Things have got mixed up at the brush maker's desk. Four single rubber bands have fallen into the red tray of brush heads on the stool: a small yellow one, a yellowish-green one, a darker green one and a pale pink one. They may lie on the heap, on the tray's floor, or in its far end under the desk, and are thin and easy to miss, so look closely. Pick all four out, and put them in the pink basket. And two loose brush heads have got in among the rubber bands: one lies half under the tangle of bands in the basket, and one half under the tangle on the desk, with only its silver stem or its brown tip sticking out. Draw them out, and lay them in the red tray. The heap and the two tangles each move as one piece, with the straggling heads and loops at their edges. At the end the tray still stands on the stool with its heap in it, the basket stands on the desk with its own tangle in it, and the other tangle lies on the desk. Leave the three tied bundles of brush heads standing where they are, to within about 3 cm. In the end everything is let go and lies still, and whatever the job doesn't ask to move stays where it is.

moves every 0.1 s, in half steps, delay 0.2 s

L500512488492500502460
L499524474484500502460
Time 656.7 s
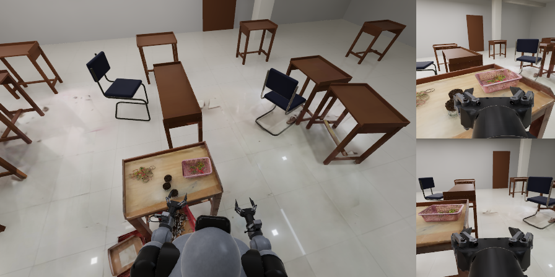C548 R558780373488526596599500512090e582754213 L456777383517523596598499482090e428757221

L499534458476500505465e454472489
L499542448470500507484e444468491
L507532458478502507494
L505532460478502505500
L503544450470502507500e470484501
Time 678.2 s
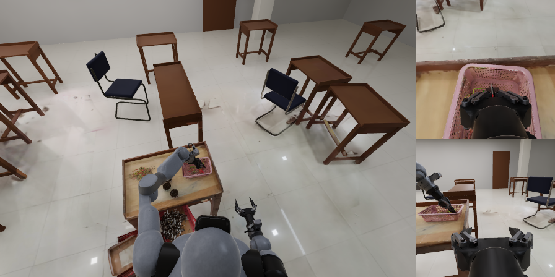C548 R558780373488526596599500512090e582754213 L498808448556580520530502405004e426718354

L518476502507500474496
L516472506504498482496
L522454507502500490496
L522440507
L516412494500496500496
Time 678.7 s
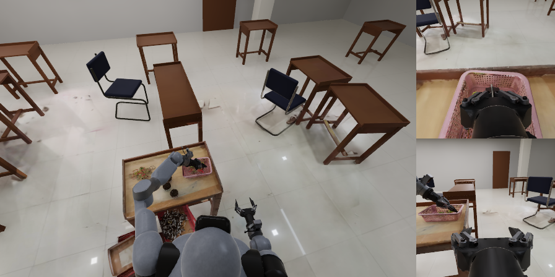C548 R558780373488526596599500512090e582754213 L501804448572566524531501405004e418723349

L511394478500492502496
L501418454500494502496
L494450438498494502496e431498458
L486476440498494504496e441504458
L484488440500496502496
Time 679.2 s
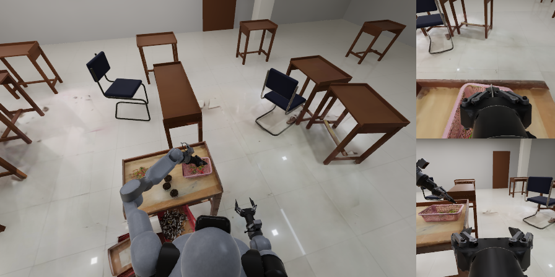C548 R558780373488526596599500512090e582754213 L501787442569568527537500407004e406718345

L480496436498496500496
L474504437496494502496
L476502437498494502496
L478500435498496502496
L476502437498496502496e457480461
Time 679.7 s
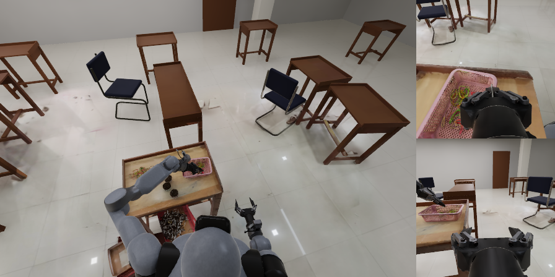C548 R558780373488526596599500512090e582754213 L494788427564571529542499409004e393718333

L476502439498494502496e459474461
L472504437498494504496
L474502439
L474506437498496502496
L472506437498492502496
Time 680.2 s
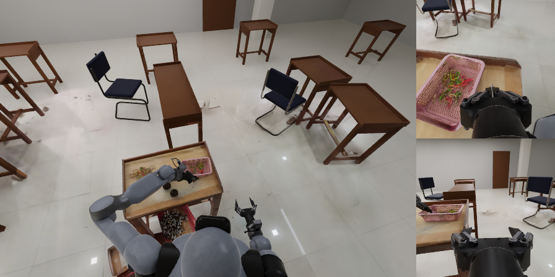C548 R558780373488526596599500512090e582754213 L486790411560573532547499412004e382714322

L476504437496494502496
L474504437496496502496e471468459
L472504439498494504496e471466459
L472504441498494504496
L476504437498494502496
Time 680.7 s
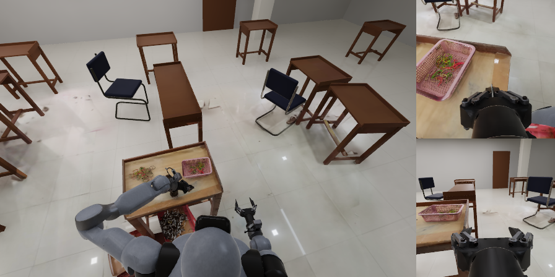C548 R558780373488526596599500512090e582754213 L478793396556576533553498415004e374710310

L470508435498494502496
L474508435496496502496
L474506437496494502496
L472508437498494504496
L474510437498494504496
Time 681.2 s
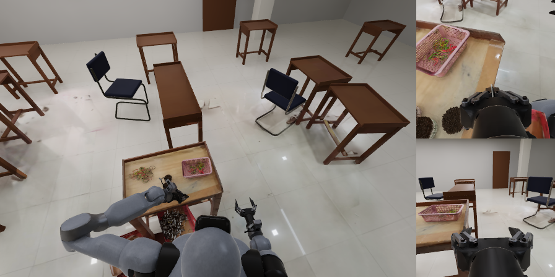C548 R558780373488526596599500512090e582754213 L469795380552578535557499418004e368703298

L480516438496494502496
L482524436496492502496
L482526438496492502496
L490534440496494502496
L495542446496494504496
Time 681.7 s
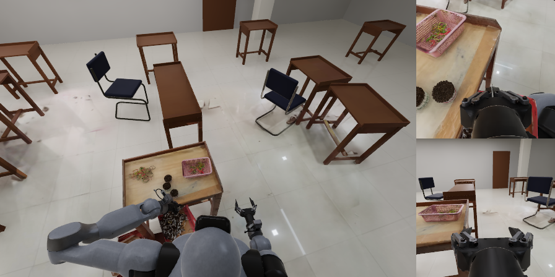C548 R558780373488526596599500512090e582754213 L462800365546581536563499422004e365698289

L499546446496494504496
L503548452496494504496
L507554454496494504496
L509552458498494502496
L509554456496494502496
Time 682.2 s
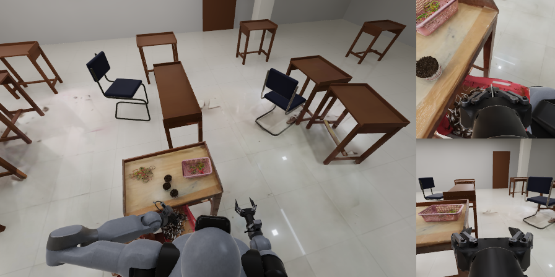C548 R558780373488526596599500512090e582754213 L461811352541584537568500426004e365698288

L505560456496492504496
L507556460496494502496
L507558460496494502496
L505562466498492504496
L507560464496494504496
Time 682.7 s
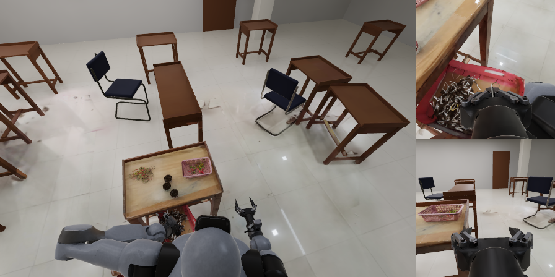C548 R558780373488526596599500512090e582754213 L462826342536585537572500431004e367707292

L507562474496494504496
L508566486498492504496
L508564486496494504496
L504540492e512536498
L502530500500496502496e510530494
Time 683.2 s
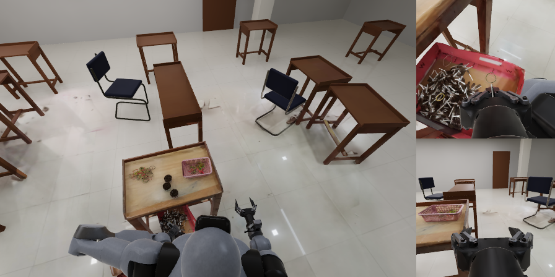C548 R558780373488526596599500512090e582754213 L464841335531588537576501435004e371719297

L504532504
L506532502500496502496
L502526504
L504520502498496500496
L500516504
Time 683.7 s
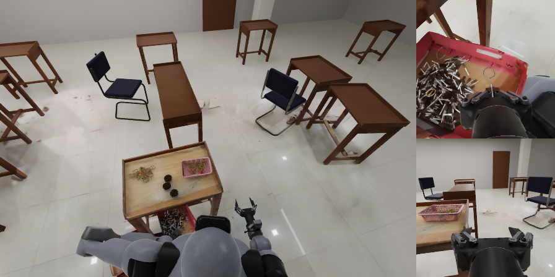C548 R558780373488526596599500512090e582754213 L465850333528588537578502437004e374726297

L502514504
L502512506
L504512504500498502496
L502512504
L504506502
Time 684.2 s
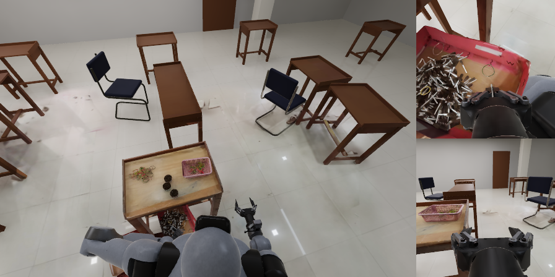C548 R558780373488526596599500512090e582754213 L465854333527589537579502438004e376729298

L500502504
L500500506
L500500506
L500498506
L502498504
L502498504
L502498504
L502498506
L502498506
L502498504
L502498504
L502498504
L502498504
L502498504
L500498504
L500498504
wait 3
L500498502500500500514
L500498502500500500509
L502486516500490500506
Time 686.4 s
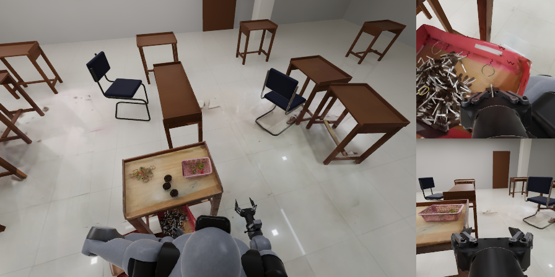C548 R558780373488526596599500512090e582754213 L466855333526589537579502439005e377731298

L503474530498480500500
L509482536500482500500
L511498534500486500500
L507508526500488500500
L501508524500490502500
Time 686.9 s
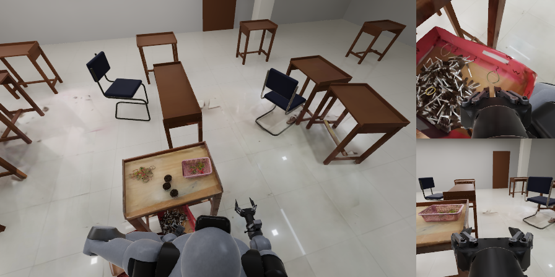C548 R558780373488526596599500512090e582754213 L467852338522590539586501448013e378732299

L500508518500492502500
L502506516500494500500
L500506514500494500500
L500506516500494500500
L502504514500494500500
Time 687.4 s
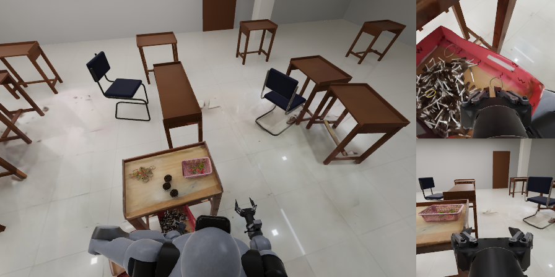C548 R558780373488526596599500512090e582754213 L467854343518590540589502455013e380735301

L500502510
L500502504
hold
hold
hold
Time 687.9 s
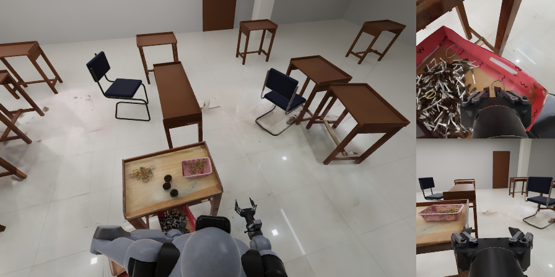C548 R558780373488526596599500512090e582754213 L468854345517590540591502458013e381737301

L500504502
L502506504
L502508504
L502506502
L500506502
L500506500
L500506500
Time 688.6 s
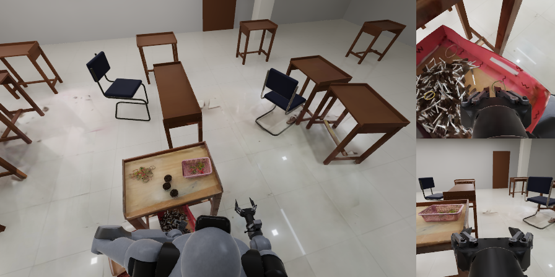C548 R558780373488526596599500512090e582754213 L468856345517590540591502458013e382738301

L502504498
L500500500
hold
hold
hold
L500502500
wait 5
L500504500500500500495
L500504500500500500495
L500504498500500500495
L502504496500500500495
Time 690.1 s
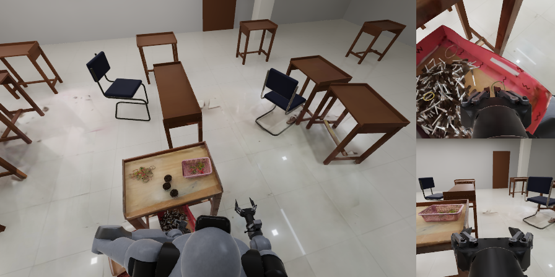C548 R558780373488526596599500512090e582754213 L468856346517590541591502458009e382738302

L502504496500500500495
L502502496
L502502494
L502502494
L502502494500500500508
L502502494
L502502494
L502502494
L502502494
L502502494
L494486504
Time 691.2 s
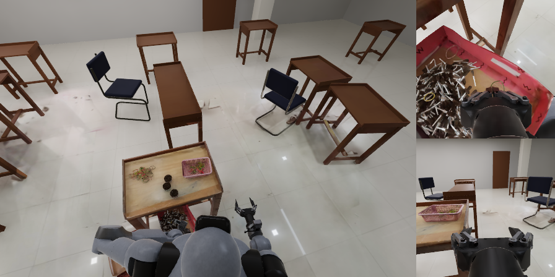C548 R558780373488526596599500512090e582754213 L468857347517589541591502459003e382738302

L488468512
L475434533502498500500
L471408549504496498500
L473396553504496498500
L479392549504496498500
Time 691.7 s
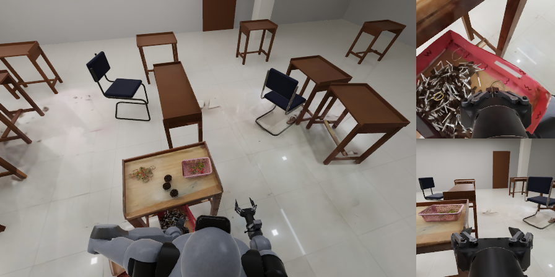C548 R558780373488526596599500512090e582754213 L464849348516590541591502459003e379732301

L487388540506496498500e471450479
L493384534506496498500e475454477
L501384526504496498500
L505384526506496498500
L507388544506496498500
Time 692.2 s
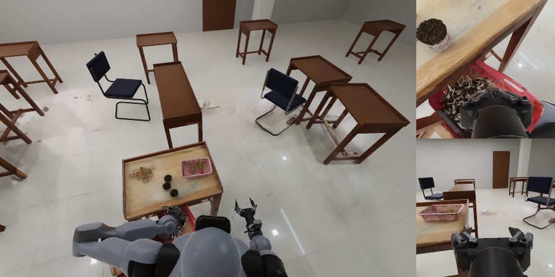C548 R558780373488526596599500512090e582754213 L459823357515589542593502463003e371719297

L507396556
L506422574508498500500
L506448578508496500500
L506464572
L504470578504498500500
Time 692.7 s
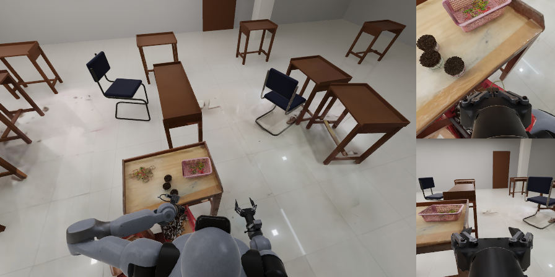C548 R558780373488526596599500512090e582754213 L461801368515588545594502465003e370713299

L504476584506496500500
L504482582504496498500
L504484580e517494546
L502482582504496500500e519488550
L502482580504496502500
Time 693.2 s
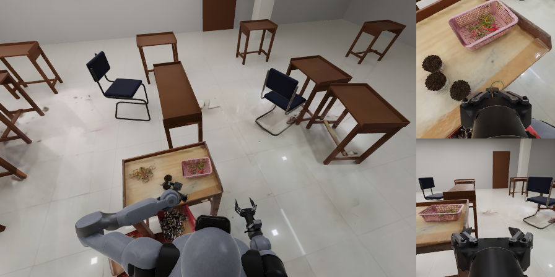C548 R558780373488526596599500512090e582754213 L463796385515587547594501467003e374717307

L504484576
L504484578504496500500
L504482580504496498500e521482545
L504482578e523472549
L500482582504496500500
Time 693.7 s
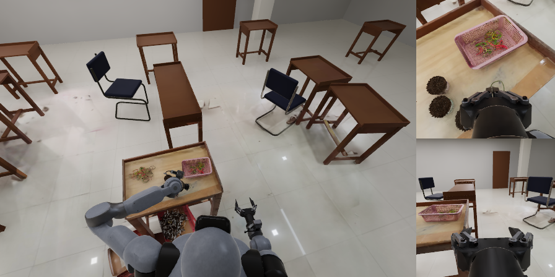C548 R558780373488526596599500512090e582754213 L465793403514586548595502469003e380717318

L502484578
L504486576502496500500
L502482580e531472547
L504482580504496500500e531464547
L498502576504496502500
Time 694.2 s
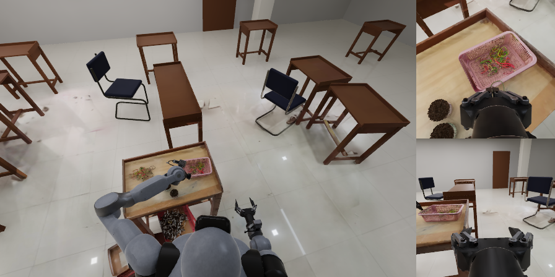C548 R558780373488526596599500512090e582754213 L467791422514586550596501471003e387715329

L500522570502496500500
L498530560
L495518538e521476525
L497524522502496500500e515470522
L495524522
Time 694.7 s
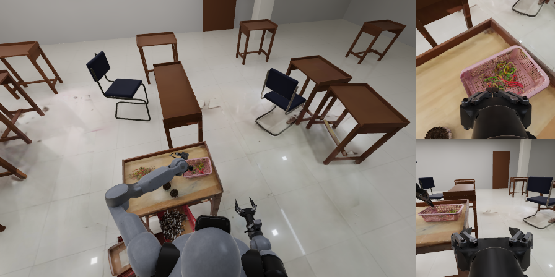C548 R558780373488526596599500512090e582754213 L468794438513585551596501473003e395712338

L496528516
L496520516
L498518512e512480516
L500514510e512472516
L496508512
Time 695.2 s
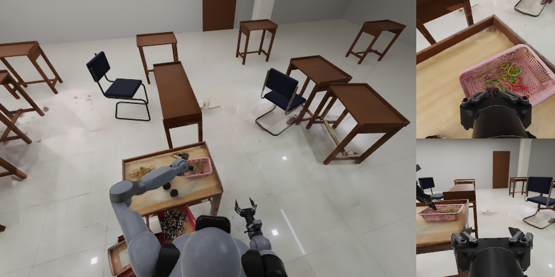C548 R558780373488526596599500512090e582754213 L468800442513584552597501474003e398710342

L496506512
L498508510
L498508510502498500500e510484512
L500506506e508482510
L498496504
